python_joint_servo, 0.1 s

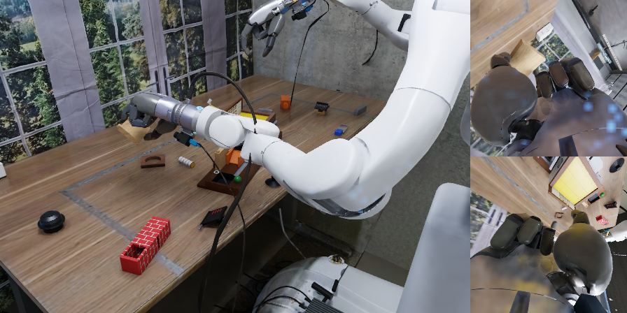R joints -21 -49 -25 -127 -18 -19 59, 527 -67 307, -7 25 -97, -99 -12 4, 39, tips -72 -136 230, -70 -187 231, -38 -144 129, -10 -143 128, 2 -156 117. L joints 51 46 33 -108 71 46 -1, 635 327 173, 62 30 -73, 63 35 69, 57, tips -71 131 224, -71 201 225, -30 148 125, -9 148 127, 6 160 114. Camera -58 863 550, 51 -71 -48, -81 -58 0
right.servo_j([-0.373, -0.860, -0.429, -2.214, -0.310, -0.328, 1.030])
right.gripper.move(0.039)
right.move_thumb(-0.072, -0.136, 0.230)
right.move_index(-0.070, -0.187, 0.231)
right.move_middle(-0.038, -0.144, 0.129)
right.move_ring(-0.010, -0.143, 0.128)
right.move_little(0.002, -0.156, 0.117)
left.servo_j([0.882, 0.800, 0.577, -1.889, 1.231, 0.802, -0.020])
left.gripper.move(0.057)
left.move_thumb(-0.071, 0.131, 0.224)
left.move_index(-0.071, 0.201, 0.225)
left.move_middle(-0.030, 0.148, 0.125)
left.move_ring(-0.009, 0.148, 0.127)
left.move_little(0.006, 0.160, 0.114)

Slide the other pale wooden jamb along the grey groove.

right.servo_j([-0.288, -0.772, -0.519, -2.209, -0.367, -0.445, 1.053])
right.gripper.move(0.037)
right.move_thumb(-0.071, -0.137, 0.230)
right.move_index(-0.070, -0.185, 0.230)
left.servo_j([0.908, 0.816, 0.591, -1.896, 1.270, 0.779, 0.066])
left.gripper.move(0.042)
